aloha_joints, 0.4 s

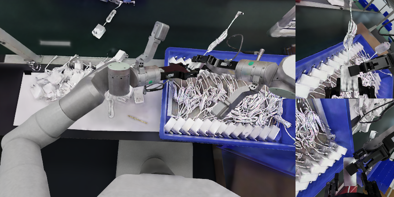R joints -71 114 51 -117 -21 -12 16, 422 -125 186, 41 60 -68, 16 69 70, 49. L joints -35 35 54 -105 -90 33 7, 408 -95 170, 31 -87 -38, -62 -49 62, 36. Camera 159 37 767, 23 2 -97, 4 -100 -1
[-0.607, 0.604, 0.949, -1.838, -1.566, 0.574, 0.129, 0.51, -1.242, 1.982, 0.885, -2.034, -0.360, -0.203, 0.278, 0.70]

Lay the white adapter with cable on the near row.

[-0.607, 0.604, 0.948, -1.838, -1.565, 0.574, 0.128, 0.00, -1.253, 1.996, 0.885, -2.022, -0.361, -0.199, 0.268, 0.00]
